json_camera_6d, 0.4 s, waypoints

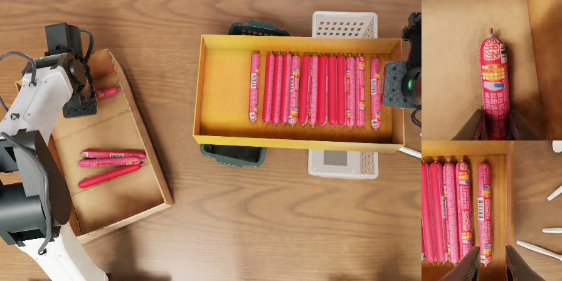R 316 -91 687, 10 -12 99, 99 7 -9, 20. L -290 -92 923, -20 9 98, -18 -98 6, 20. Camera 875, -9 -21 -97
{"right": {"position": [0.316, -0.091, 0.687], "rotation": [0.053, -0.990, -0.131, 0.994, 0.066, -0.093], "gripper": 0.020}, "left": {"position": [-0.290, -0.092, 0.923], "rotation": [-0.964, 0.163, -0.211, -0.179, -0.982, 0.059], "gripper": 0.020}}

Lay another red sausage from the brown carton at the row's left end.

{"right": {"position": [0.316, -0.091, 0.687], "rotation": [0.053, -0.990, -0.132, 0.994, 0.066, -0.093], "gripper": 0.020}, "left": {"position": [-0.288, -0.088, 0.915], "rotation": [-0.968, 0.124, -0.219, -0.161, -0.975, 0.155], "gripper": 0.020}}
